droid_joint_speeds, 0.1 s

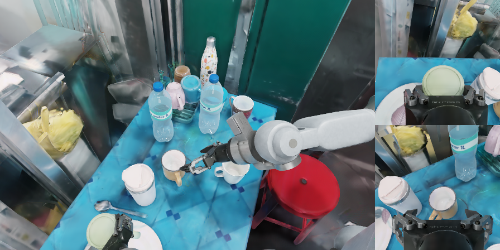R joints -44 53 -30 115 86 -19 59, 468 -40 140, 65 25 -72, 8 -96 -26, 101. L joints 82 -43 -18 -121 -83 24 -45, 471 256 156, 73 -7 -68, 16 -95 27, 77. Camera 209 239 780, 44 -45 -78, -71 -70 0

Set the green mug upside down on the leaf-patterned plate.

[0.13, 0.33, -0.39, -0.29, -0.54, -0.15, 0.43, 0.00, -0.46, -0.08, 0.66, 0.23, 0.29, 0.03, -0.64, 0.66]
